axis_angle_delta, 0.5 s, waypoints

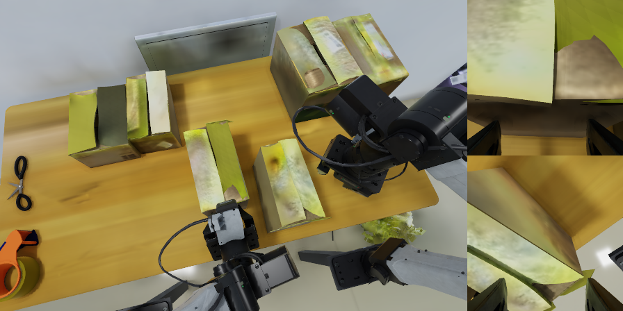R 207 -203 212, 4 7 -100, -69 -72 -8, 54. L 192 27 103, 81 1 -58, 6 -100 6, 62. Camera 120 26 709, 33 -8 -94, -22 -97 0

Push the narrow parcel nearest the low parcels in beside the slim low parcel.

right position: 0.3 -0.4 0.7; rotation: -0.60 -0.35 0.72 27.4; gripper: 5.3
left position: 6.8 0.4 -4.3; rotation: 0.79 0.17 -0.60 6.0; gripper: 6.1
